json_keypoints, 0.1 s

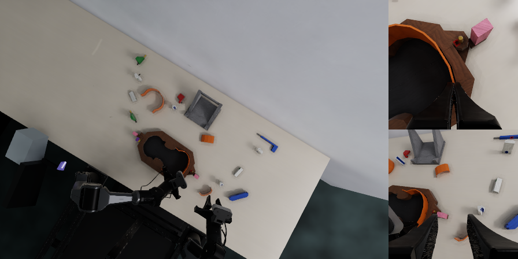R 251 -256 241, 60 29 -75, 13 -95 -27, 37. L 237 -75 65, 42 -17 -89, -58 -80 -12, 3. Camera 399 -84 1314, 7 5 -100, 50 -86 -1
{"right": {"points": [180.0, -291.6, 330.9, 247.6, -229.4, 248.6, 255.2, -283.3, 233.6]}, "left": {"points": [187.1, -55.0, 172.4, 230.6, -84.5, 64.0, 243.8, -66.4, 66.7]}}

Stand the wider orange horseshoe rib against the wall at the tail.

{"right": {"points": [180.0, -291.6, 330.8, 247.5, -229.2, 248.6, 255.2, -283.6, 233.4]}, "left": {"points": [187.5, -60.1, 174.6, 231.8, -88.9, 66.4, 243.4, -72.8, 68.7]}}
